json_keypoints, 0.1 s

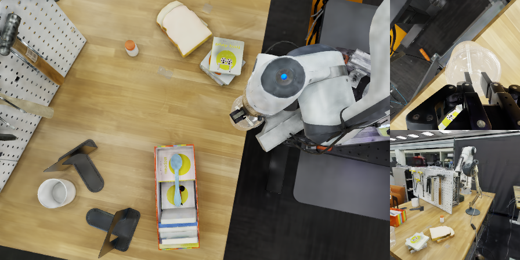R 355 96 125, 1 -2 -100, 72 70 -1, 20. Camera 455 297 1063, 3 -13 -99, -98 -21 0
{"arm": {"points": [353.5, 98.3, 245.2, 340.5, 81.7, 125.3, 369.3, 109.6, 125.1]}}

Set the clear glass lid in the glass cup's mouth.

{"arm": {"points": [355.6, 96.1, 242.0, 348.3, 89.2, 122.0, 362.5, 103.3, 121.9]}}
